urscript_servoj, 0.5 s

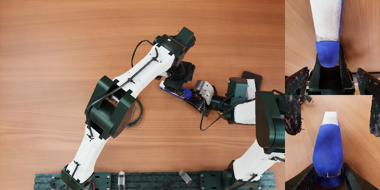R joints -4 108 26 28 -55 -47, 307 -136 13, 41 79 -46, 89 -47 -1, 34. L joints -40 134 114 -63 26 -103, 324 -115 70, -20 -41 -89, 88 -47 1, 62. Camera 20 24 888, 32 2 -95, -1 -100 -2
servoj([-0.0709, 1.8928, 0.4567, 0.4925, -0.9563, -0.8249]) # right
rq_move(154) # right
servoj([-0.7003, 2.3415, 1.9902, -1.1010, 0.4604, -1.7947]) # left
rq_move(72) # left

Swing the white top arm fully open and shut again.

servoj([-0.0715, 1.8960, 0.4569, 0.4972, -0.9595, -0.8250]) # right
rq_move(255) # right
servoj([-0.7245, 2.3558, 1.9198, -1.0257, 0.4521, -1.8388]) # left
rq_move(73) # left
